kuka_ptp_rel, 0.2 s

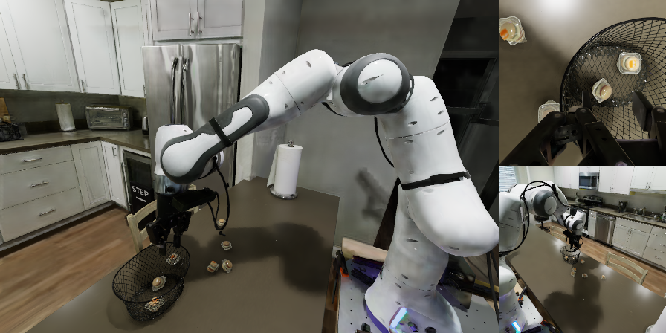R joints 6 28 13 -103 7 129 15, 608 226 144, -9 18 -98, 5 98 18, 46. Camera 226 562 575, 39 -86 -34, -90 -44 8

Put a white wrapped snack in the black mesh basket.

PTP_REL {A1 -0.18, A2 -4.22, A3 -4.02, A4 -7.28, A5 -1.60, A6 4.53, A7 6.74}
GRIP(60.2)
